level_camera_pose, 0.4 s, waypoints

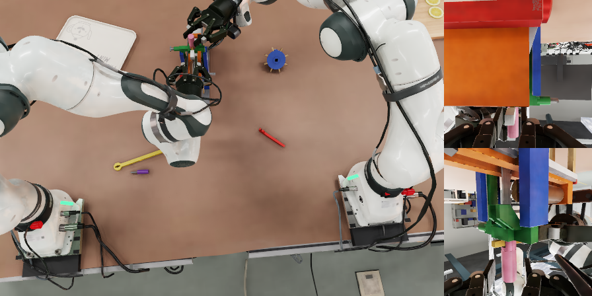R -102 827 650, -67 1 -74, 74 0 -67, 41. L -104 866 596, 1 12 99, -100 -1 1, 26. Camera 1088, -1 94 33, 100 1 0
R475707412433501426574500433041 L474716399501512599400499501026

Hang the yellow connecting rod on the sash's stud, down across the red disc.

R475707412433501426574500433040 L470709379465519592407484468032
